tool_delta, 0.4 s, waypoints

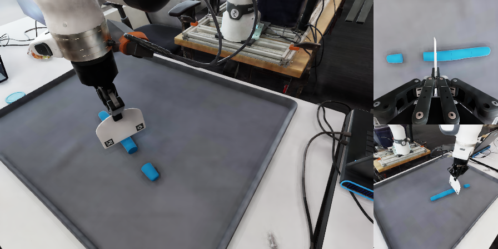R -187 340 362, -2 100 4, -58 -5 81, 3. Camera 461, -4 72 69, 100 6 0

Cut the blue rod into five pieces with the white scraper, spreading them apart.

R500508498501502498497
